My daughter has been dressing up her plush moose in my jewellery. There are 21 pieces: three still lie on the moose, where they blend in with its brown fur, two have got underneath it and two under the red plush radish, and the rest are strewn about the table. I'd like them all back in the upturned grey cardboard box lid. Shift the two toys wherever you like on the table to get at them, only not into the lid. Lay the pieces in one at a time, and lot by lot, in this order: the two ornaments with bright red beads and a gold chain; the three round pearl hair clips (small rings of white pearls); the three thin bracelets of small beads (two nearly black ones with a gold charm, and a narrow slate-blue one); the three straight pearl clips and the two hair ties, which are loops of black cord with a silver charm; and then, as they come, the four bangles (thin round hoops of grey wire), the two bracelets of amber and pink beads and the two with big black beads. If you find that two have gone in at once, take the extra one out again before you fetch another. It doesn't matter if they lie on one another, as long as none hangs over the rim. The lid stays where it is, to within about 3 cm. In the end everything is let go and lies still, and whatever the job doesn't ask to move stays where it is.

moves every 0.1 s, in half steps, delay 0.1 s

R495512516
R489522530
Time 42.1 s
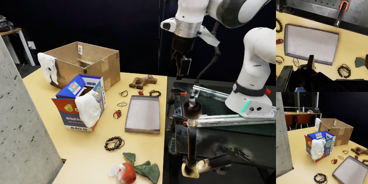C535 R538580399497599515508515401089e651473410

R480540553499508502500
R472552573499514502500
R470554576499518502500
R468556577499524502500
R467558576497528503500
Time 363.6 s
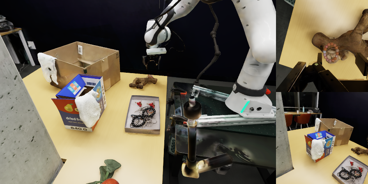C535 R524637530500600501402500480062e586502456

R492522532
R494522533
R494522533
R495522529
R494522523
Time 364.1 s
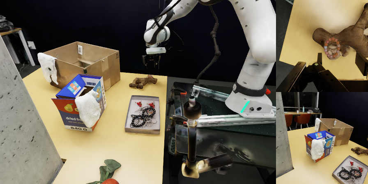C535 R524637533500600501402501480062e586504457

R493522518
R493520512
R493520512
R494520511
R494518511
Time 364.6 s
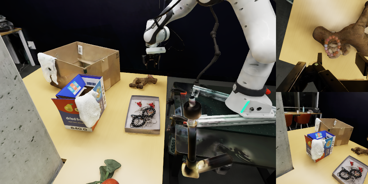C535 R524638534500600500402500480062e585505458

R495514509
R496508505
hold
hold
R500496497
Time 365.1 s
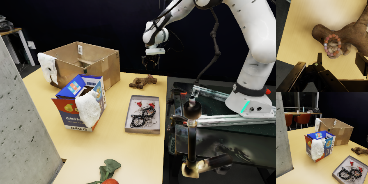C535 R523640536501600499402500479062e584508460

R501496496
R501496496
R503496497
R503496497
R503496497
R503496497
R503496497
R503496497
R503496497
R503498497
R504498495
R504500495
R504500495
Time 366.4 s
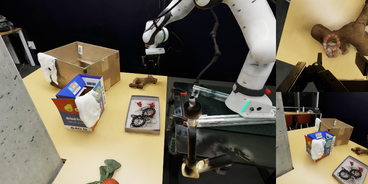C535 R523640536500600499402500479062e584507460

hold
hold
hold
hold
hold
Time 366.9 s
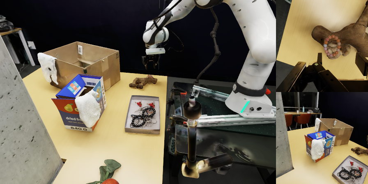C535 R524640535500600499402500479062e585507460

R499522507
R498542512
R499564514
R496578517
R492572519
R488568521
R484558523
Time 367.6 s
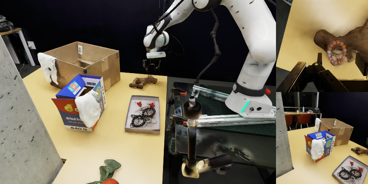C535 R526648534502600498402501480062e583510462

R481546523
R481542523
R481540523
R482534522
R482534522
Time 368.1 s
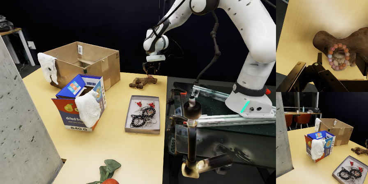C535 R526653534502600498402501480062e582514463

R482534522
R484534520
R486532520
R488530518
R488528518
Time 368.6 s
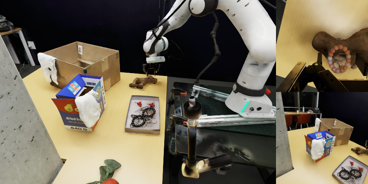C535 R526656534502600498402501480062e581516464

R486524517
R486524517
R486522517
R488520518
R488520518
R488520518
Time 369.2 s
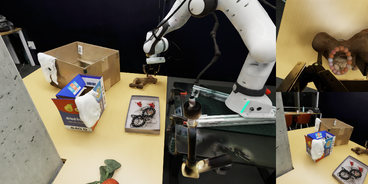C535 R526657534501600498402501480062e581517464

R487518516
R490514512
R494508508
R496502505
hold
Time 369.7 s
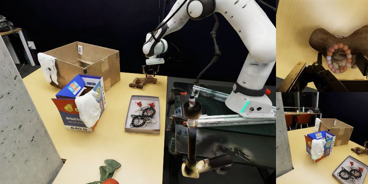C535 R524659537500600499402500479062e580519465

hold
R503498497
R503498497
R503498497
R503498497
R503498497
R503498497
R503498497
R503498497
R503498497
R503498497
R503498497
R503498497
R503498497
R503498497
R503498497
R503498497500500500460
R503498497500500500460
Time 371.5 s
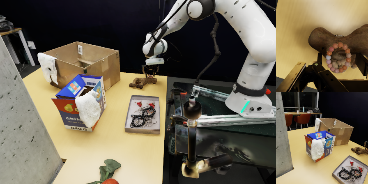C535 R524659537500600499402500479061e580520465

R503498497500500500460
R505500497500500500460
R505502497501500498460
R504502498501500498460
R501502498501500498460
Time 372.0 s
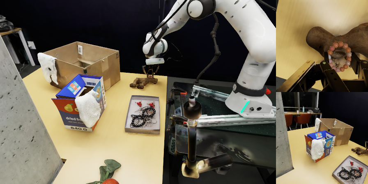C535 R524659537500600499402500479042e580519465

hold
hold
hold
hold
hold
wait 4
